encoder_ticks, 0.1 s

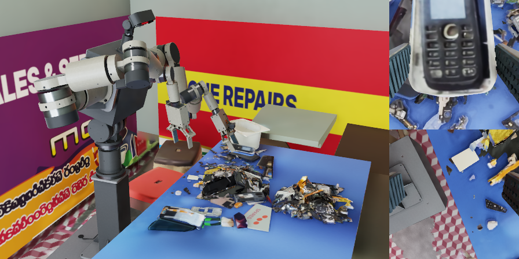R joints 30 102 150 89 98 -47 -146, 309 -51 154, 9 19 -98, 90 -43 0, 75. L joints -125 -108 151 -104 22 115 -53, 457 209 64, 48 4 -87, 3 -100 -3, 64. Camera 932 -1612 833, -32 88 -34, 94 35 0
2393,3214,3749,3065,3161,1508,387,75,626,815,3765,865,2298,3355,1448,64

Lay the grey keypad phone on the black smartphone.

2393,3214,3749,3065,3161,1508,387,76,661,806,3779,902,2398,3351,1336,49
